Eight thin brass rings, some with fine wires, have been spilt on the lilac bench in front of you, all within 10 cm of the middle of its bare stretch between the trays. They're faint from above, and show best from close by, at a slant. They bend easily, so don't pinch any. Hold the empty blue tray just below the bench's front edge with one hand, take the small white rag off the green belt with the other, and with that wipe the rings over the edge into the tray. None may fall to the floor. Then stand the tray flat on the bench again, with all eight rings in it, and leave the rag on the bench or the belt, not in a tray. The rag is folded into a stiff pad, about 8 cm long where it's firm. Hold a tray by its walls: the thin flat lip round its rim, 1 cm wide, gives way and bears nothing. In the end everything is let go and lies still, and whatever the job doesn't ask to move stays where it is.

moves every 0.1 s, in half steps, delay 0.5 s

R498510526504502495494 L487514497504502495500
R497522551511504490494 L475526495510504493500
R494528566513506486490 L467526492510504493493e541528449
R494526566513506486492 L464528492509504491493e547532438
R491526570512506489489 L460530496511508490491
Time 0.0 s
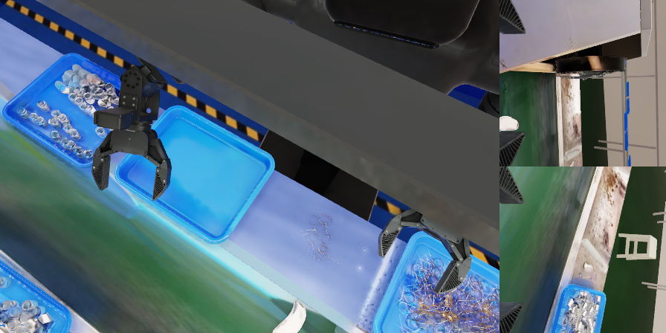C566 R432667303483559421402498519108e492655412 L569666263444526421419502559108e643615382

R491526570512506489492e498472539 L462528492512506492494
R492530572514506488489e493472539 L463526490510506493493
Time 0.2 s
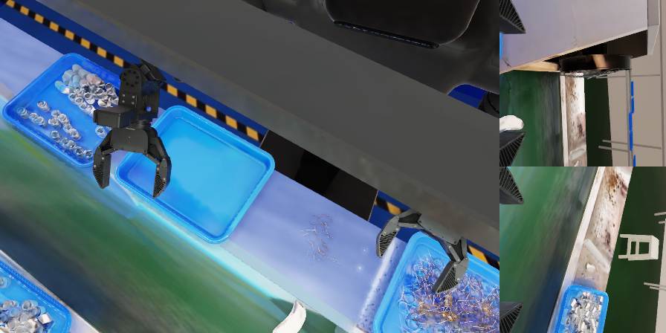C566 R432669306484561422402500520106e492654413 L567669263444530423419502559108e644616380

R488528574517506489493 L461528491510506493495e505552448
R494528571513506486490 L463528490510504493493e500552444
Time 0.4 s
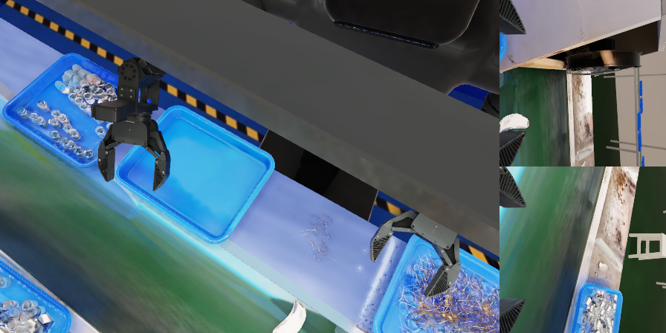C566 R432671313486565425402504522100e493653415 L565672262445535424420503560106e647620376

R493526569513506486493 L461526491509506491495
R492528572514506488489 L461526491511506490494
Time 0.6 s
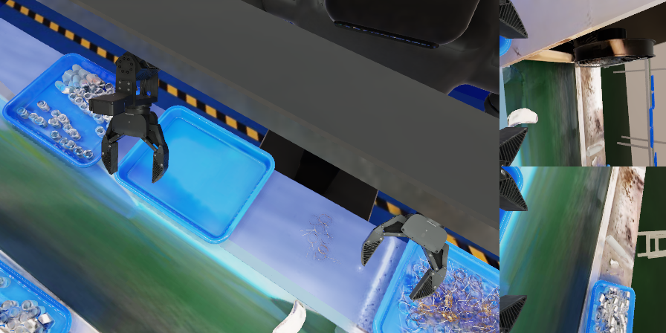C566 R432674319488568428403507524095e493651418 L561676262444541427421503562100e649624371

R493528569514506488492 L460526489510504493495
R494528571513506486489 L462526488510504493493
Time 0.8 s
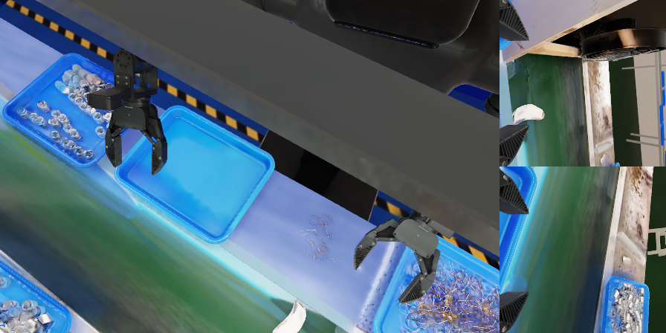C566 R431677328490573433404511527088e492648423 L557681261445547431423502563096e649630366

R493528569513506486492e489462535 L463530490512504492495
R493528569514506488490e486460534 L464528487510504493493
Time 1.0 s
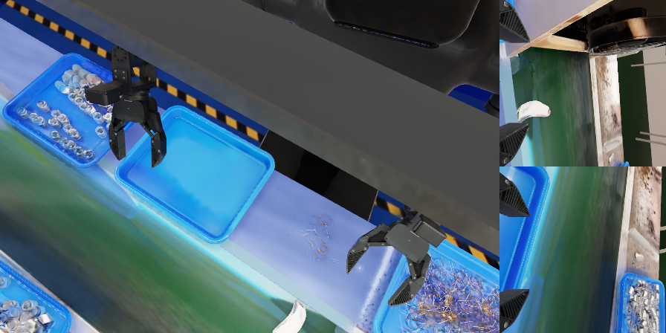C566 R430680335492576436405515529083e492645425 L554685261445552434424503565092e648635361

R490526573517506489493 L462528488510506493495e461548442
R494526571514506488490 L463530490512506489493e456546437
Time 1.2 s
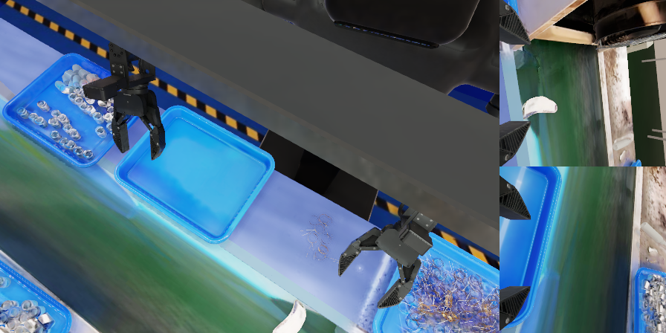C566 R430683341494580440407517532077e492643428 L550688260446556437425503566089e645641357

R494526571513506486492 L464528487512506489495
R496526570513504486489 L462526484512506489492
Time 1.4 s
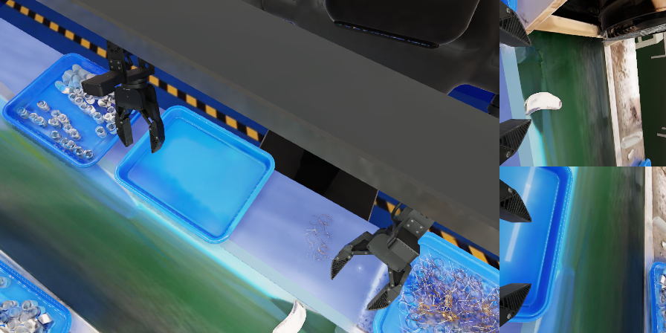C566 R430685346497581442408520533073e492641430 L548691260447560440426502567086e642645353

R495526568513504486492 L463530485514506488494
R495528568515506485488 L462528484511504490494
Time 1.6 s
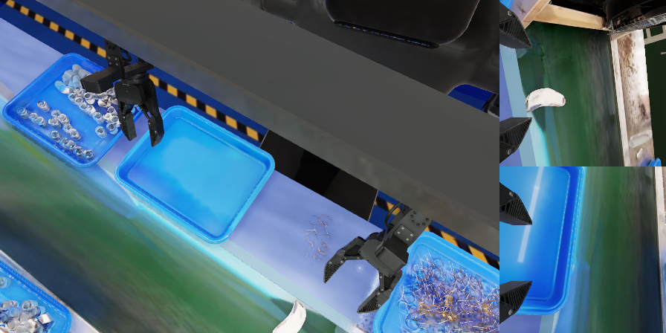C566 R429688353499584446409522536068e491637433 L544694259448564444427501569083e638650348

R494528566515506485491 L465528484510502493500
R497516542509504491494 L478518491504500495500
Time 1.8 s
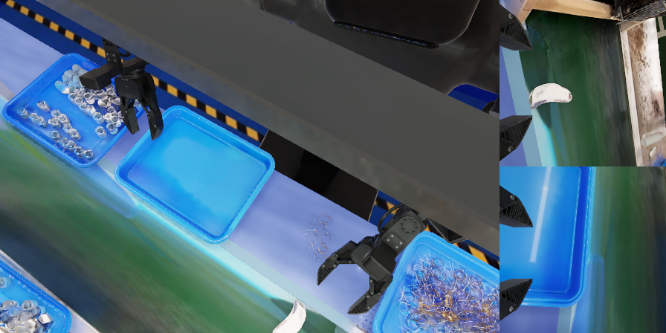C566 R428691362503587451412525540061e489633436 L540699259450571450429501571078e632656341

R498516535510504493491 L481514490503500496500e487506466
R498518535509502491492 L482520491504500495500e487504462
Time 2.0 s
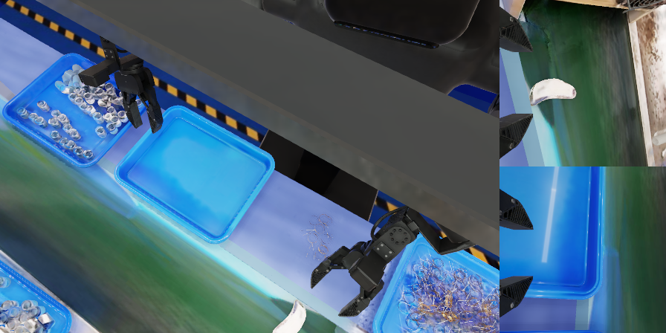C566 R428693367505589454413527542057e489631437 L538702258452575454431501572075e627658337

R499518537509502491494e478474509 L487520484503500494500
R500514527508502494500 L489514492
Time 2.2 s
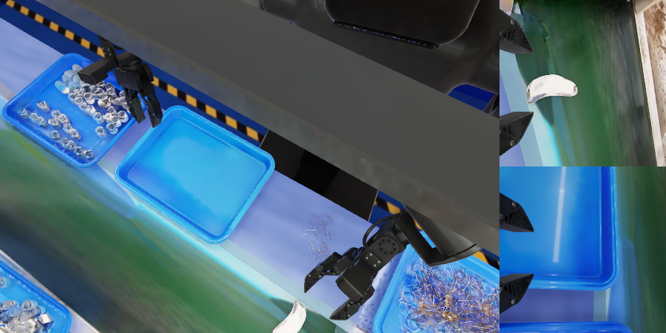C566 R427696373509591459416529545050e487629439 L535705257454578457432500573072e622661332

R499514516 L488510495503500496500
R502518508 L492512493504500495500
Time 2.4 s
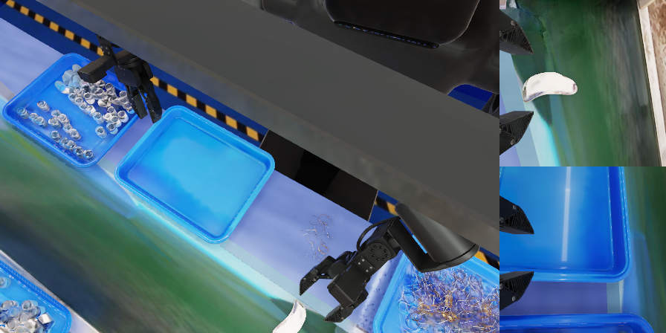C566 R427698378511592462418530548045e485627440 L532708256456580459432499573071e618662328

R503518505 L491510491504500495500e491500469
R503516505 L492508493e497498468
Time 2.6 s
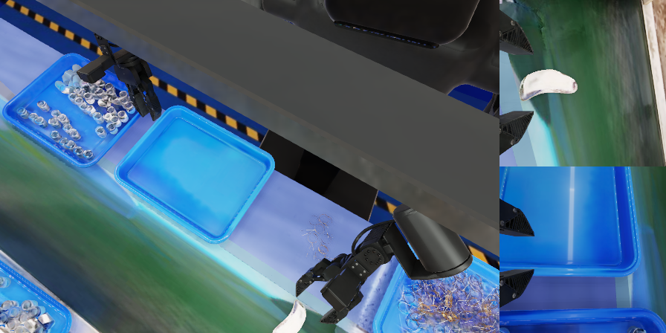C566 R427700380514592464419531549041e484625440 L531709255457581460431500573071e617663326

R502516504 L498508488503500496500
R502516504 L495508494
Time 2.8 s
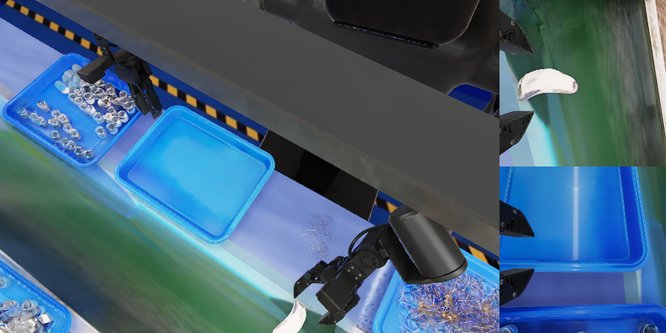C566 R427701383515593466420532550040e482624441 L530711254458582461432500573071e615663324

R501514502 L492506493503500496500
R501512502 L494506497
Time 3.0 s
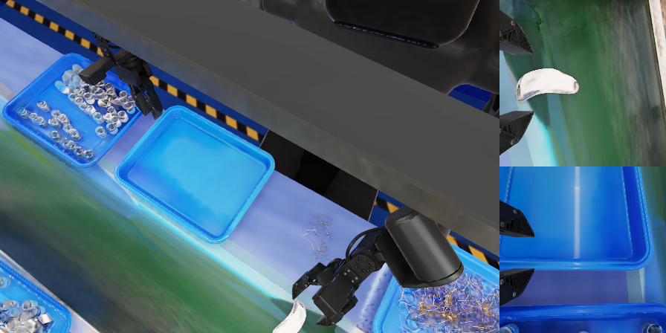C566 R427702383515593466420531550040e482624441 L529712254459583462432500573071e614663322

R500506500e498492505 L495500496e507496478
Re498490505 Le513496482
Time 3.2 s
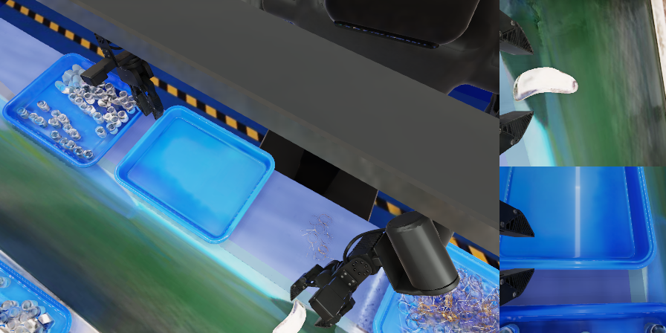C566 R427704384515593466420531550040e483624441 L529713253460584463432500573071e613663319

R497500504 L505502493
hold
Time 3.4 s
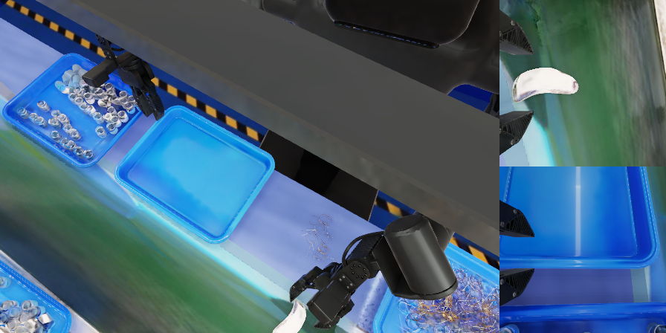C566 R427706384515593467420531551040e483624440 L529714253462585465432500573071e612663318

hold
hold
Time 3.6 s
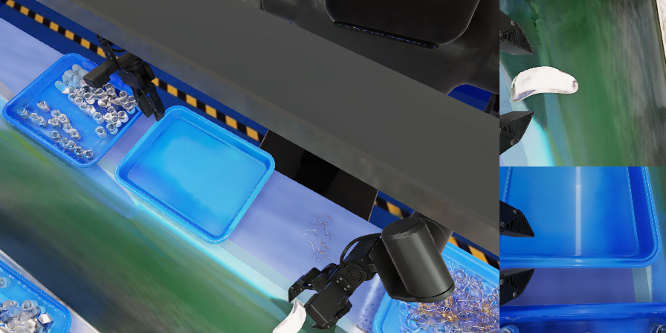C566 R428706384515593466420532551040e483624441 L528714253462586465432499573071e611663317

hold
hold
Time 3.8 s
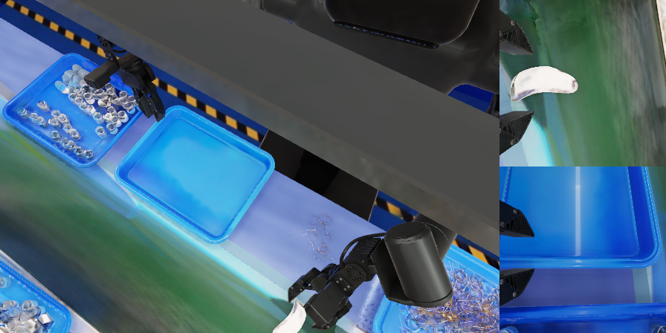C566 R428707384515593466420532551040e483624441 L528714253462586465432499573071e612663315

hold
R500502504 L499504498500498500495
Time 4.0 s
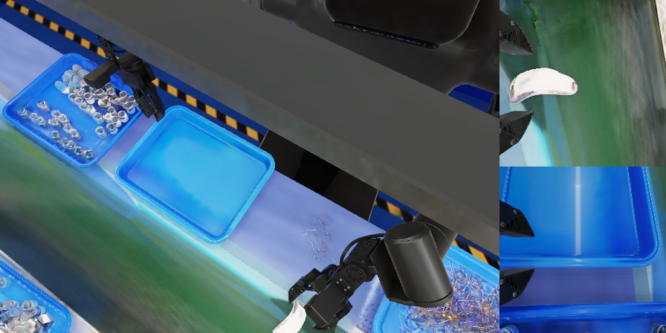C566 R427707384515593466420531551040e483624441 L528714252462586465432500573071e612663315

R502506508 L496508497502498499495
R504508512 L495510498
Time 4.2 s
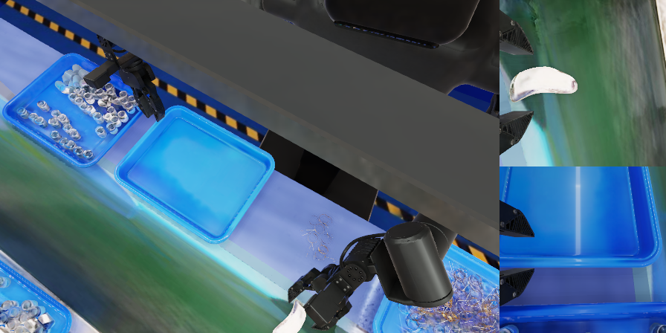C566 R427707384515593466420531551040e483624441 L528714252462586465432500573071e612663315

R506512511500502500500 L492508497500498500494e508496480
R507514510 L494508497500498500495e511494478
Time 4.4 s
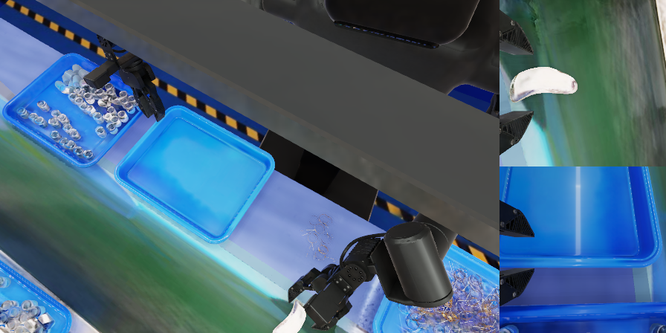C566 R427707384515593466420532551040e483623441 L528714252462586465432500573071e612663315

R507512510499504498500 L499510494
R506514508 L495508496502498499493
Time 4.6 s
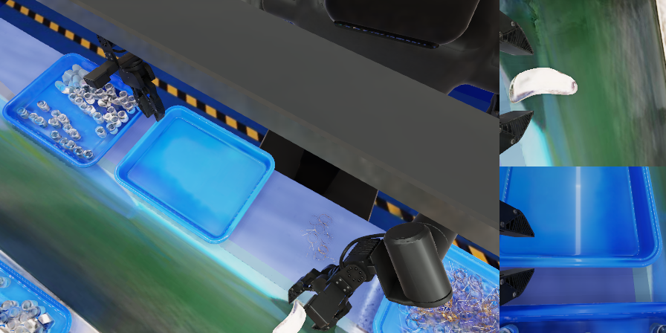C566 R427707385515593466419531550040e483623441 L528715252463586465431500573067e612663315

R506514503 L495510496502496499494
R504514500 L494508497e512492476
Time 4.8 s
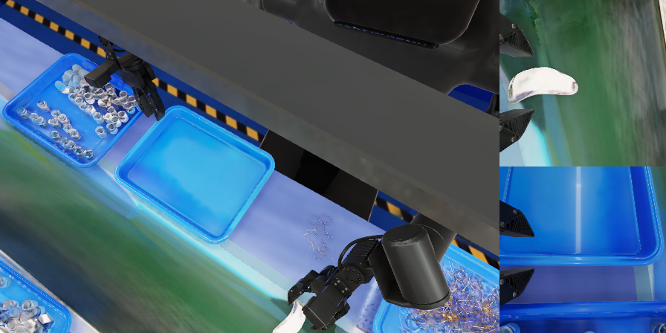C566 R427707385515593466419531550040e484623441 L527716252463586465431499572066e612663314

R503514496e498498501 L495510498e524488467
R504516495e498498501 L504514495
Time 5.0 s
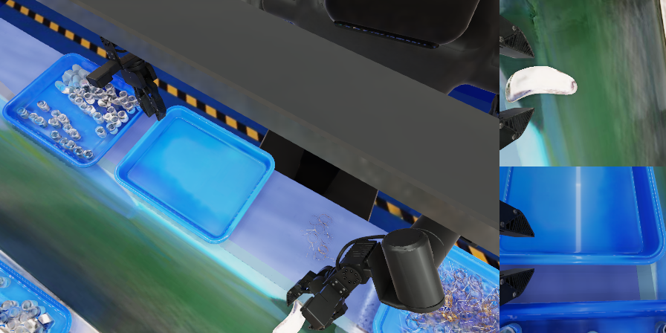C566 R428709386515593466420532551040e485623441 L527717251463586465431500572062e613662312

R505514497 L500512500
R505514497 L500510500
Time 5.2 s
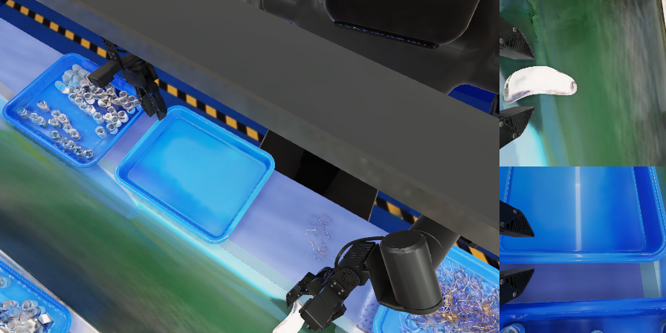C566 R428710387515593466420532552040e485624441 L526718251464587465430500571058e613662311

R503512494 L500508500e515492481
R503512492 L500508500e517490480
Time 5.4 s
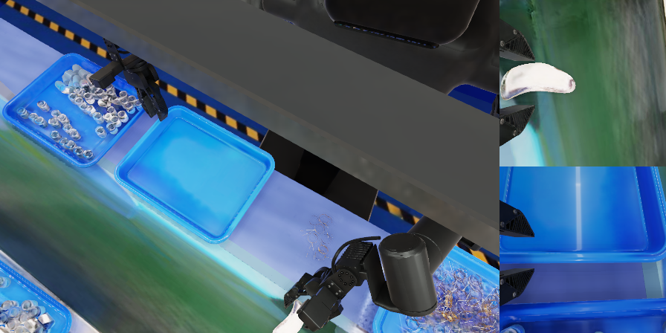C566 R428711387515593466421532552040e485624441 L526718251464586465429499571056e614662310

R501514493 L504508498
R502514495 L501506502
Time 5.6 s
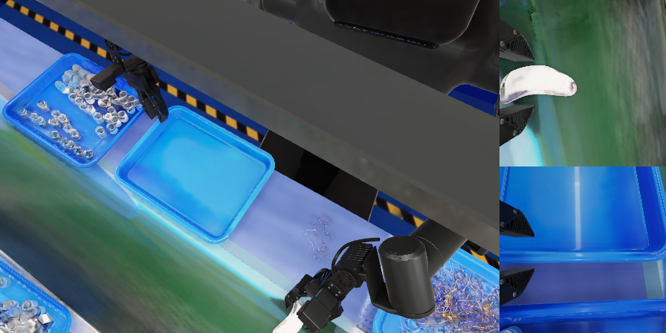C566 R429712386515593466421532552040e485624441 L526720251464586465429500571056e615661308

R503514494 L501508502
R500500500 L500500500
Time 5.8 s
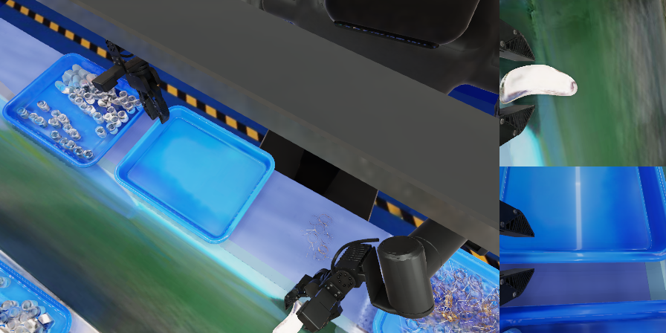C566 R429714386515593466421532552040e485624441 L526721251464586465429499571056e616661307

R500500500 L500500500
hold
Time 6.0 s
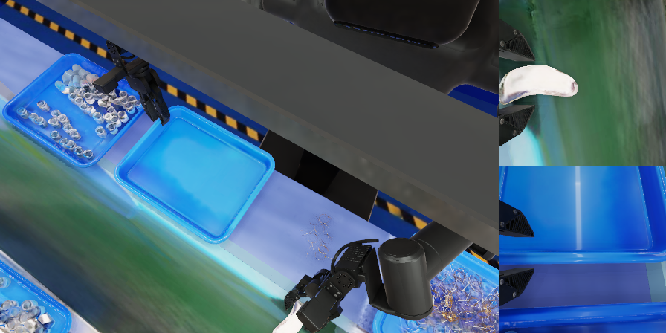C566 R429715386515593466421532552040e485625441 L526721250464586465429500571056e618660306

hold
hold
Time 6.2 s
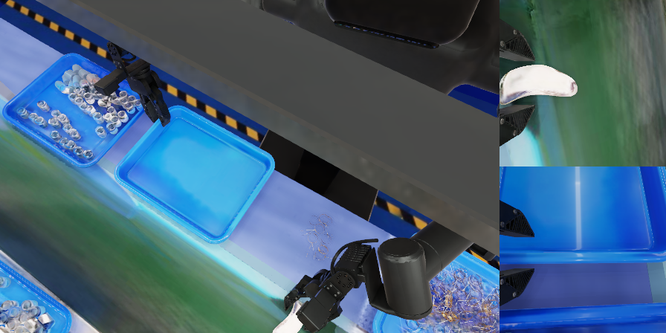C566 R429716385515593466421532552040e485625440 L526721250464586464429500570056e618660305

hold
hold
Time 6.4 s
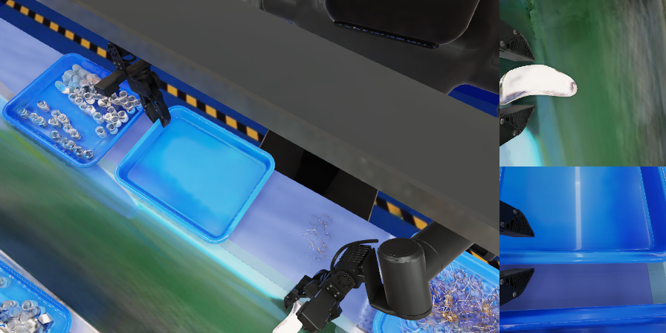C566 R429716385515593466421532552040e485625440 L526721250464586464429500571056e618660305

hold
R504506498500500500490 L502496504498500501486
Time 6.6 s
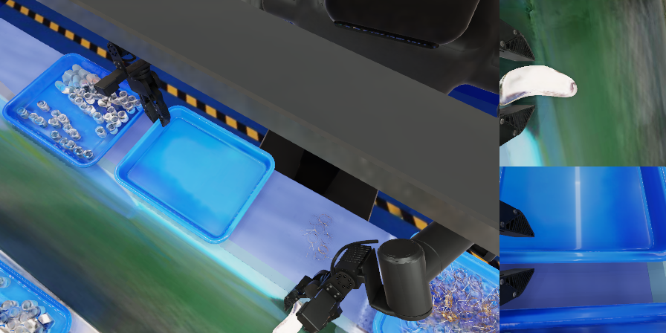C566 R429716385515593466421532552040e485625440 L526721250464586465429500571056e617660305

R504512495500500500490 L505492504498500501486
R506514495500500500482 L506494503500500500469
R504510495500500500486 L504496500500500500476
R503506496500500500471 L502496499500500500471
R501502497500500500476 L502498499500500500481e508496494
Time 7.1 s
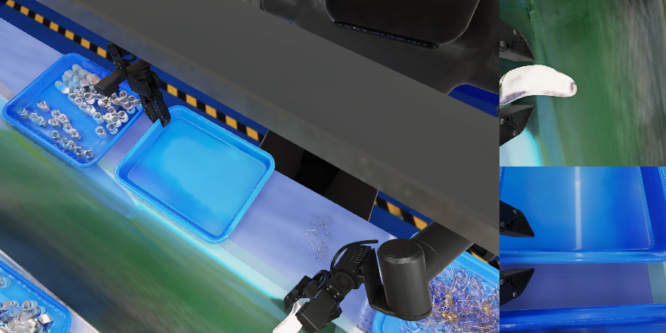C566 R429717385515593466421532552038e485626440 L525721250464586465429499571053e618660305

R500500500500500500486 L502498499500500500485e508496494
L503500496497500499485
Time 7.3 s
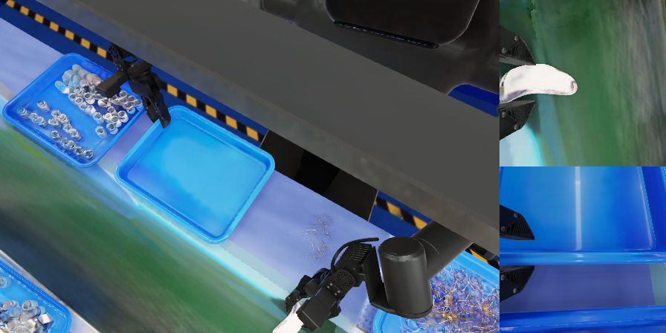C566 R430718385515593466420532552029e485626440 L526720251464586465429499571039e618660306

L501500497498500501486
hold
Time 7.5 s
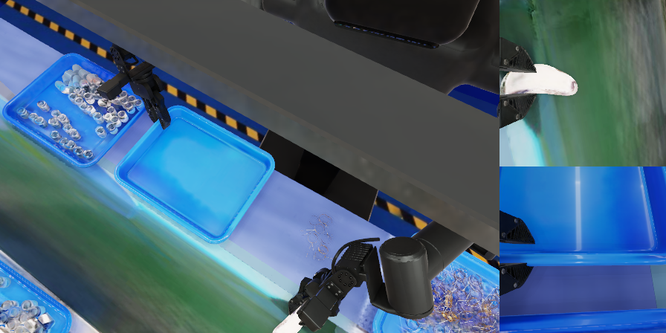C566 R430719384515593466420532552018e485626440 L526720251464586465429499571026e618660306

hold
hold
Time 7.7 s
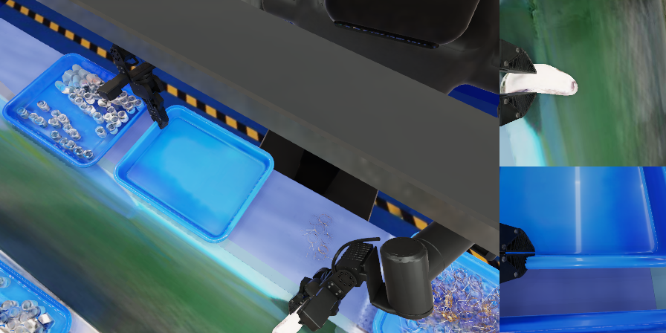C566 R430719384515593466420532552003e485627440 L526720251464586465429499571025e618660305

R500496500 L501494502
R500492500 L501488502
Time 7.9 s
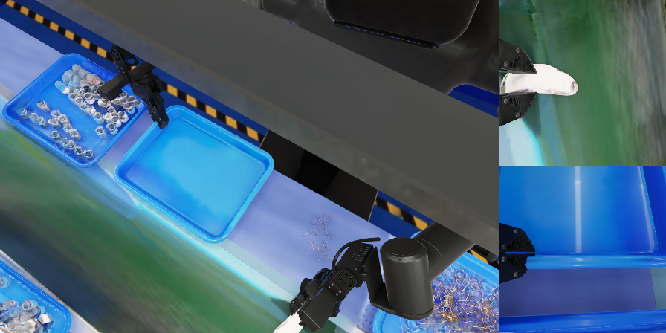C566 R430719384515593466420532552003e485627440 L526720251464586464429500571024e619659305

R501484502 L503476501
R503480501 L502466504
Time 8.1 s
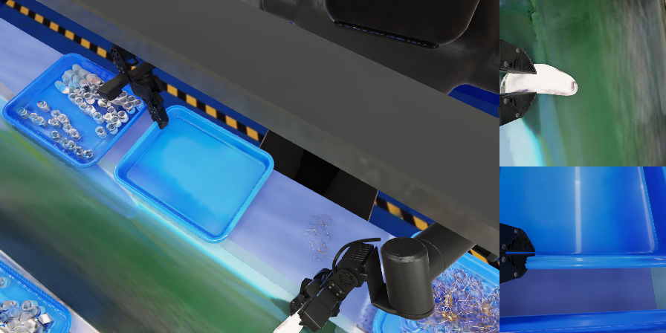C566 R430719384515593466420532552003e485627440 L526720251464586464429499571024e619659305

R505476502 L501460506e502496490
R506474503 L502460508e506494486
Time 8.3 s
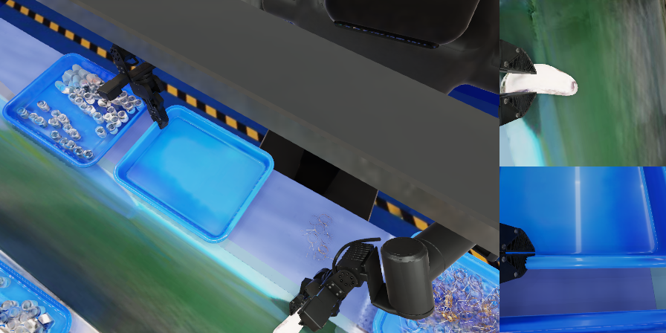C566 R430719384515593466420532552003e485627440 L526720251463586464429499571024e619659305

R504482503 L504476498
R504492498 L500492496
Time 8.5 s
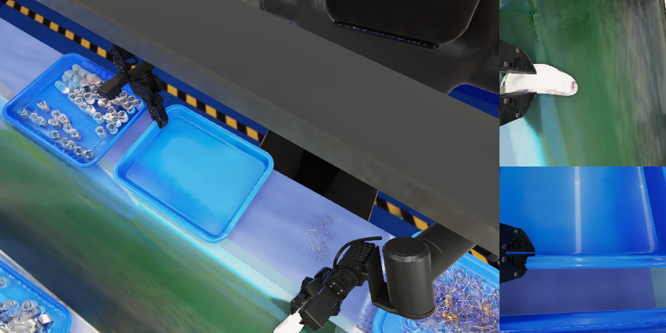C566 R430718385514593466420531552003e485626440 L527718251464586464430500571024e619659305

R504498498 L500498496
R503498496
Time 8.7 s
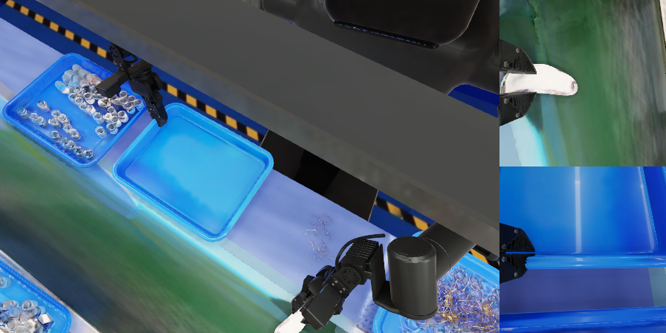C566 R430716385514593466420531552003e486626440 L527715252464586465429499571024e619659305

R503498496
R503498496
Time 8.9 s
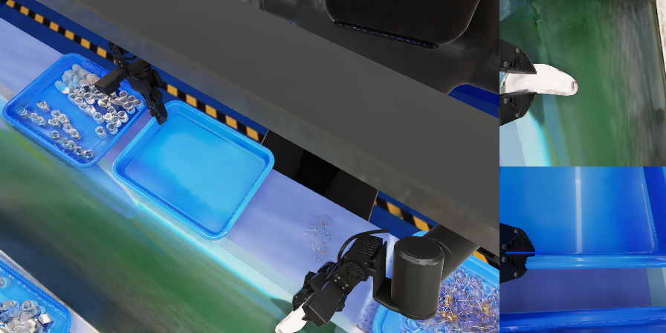C566 R430714385514593466420531552003e486625441 L527712253463586465429499571024e620659304

hold
hold
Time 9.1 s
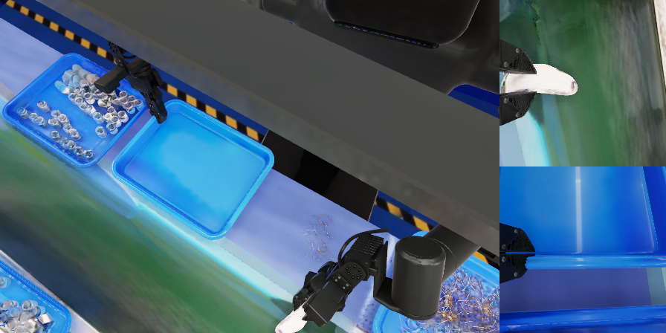C566 R430713386514593466420531552003e486624441 L527711253463586465429499571024e620659304

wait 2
R516500526 L504500503500504500490
R529500552 L505500506499510498490
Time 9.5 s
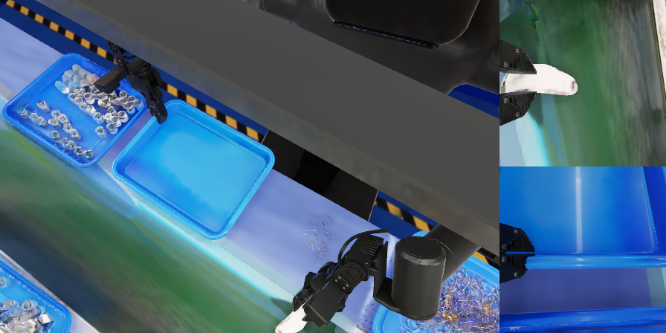C566 R431713385515593466420532552003e487624442 L527711253463586464429499571024e620659304

R533502568 L505500506499512498490
R533502568 L504500507500512500490e529478465
R533502568 L505500506499514498490e533474458
R535502572503500501497 L507500505499514498490
R535502572 L503498510500514500490
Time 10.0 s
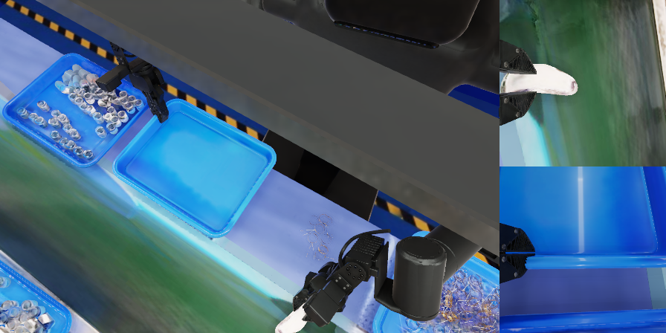C566 R432713388515592465420532551003e489623443 L527711253463586465431499572024e620658303

R537502571 L506500508499514498490
R537502571 L506500508499514498490
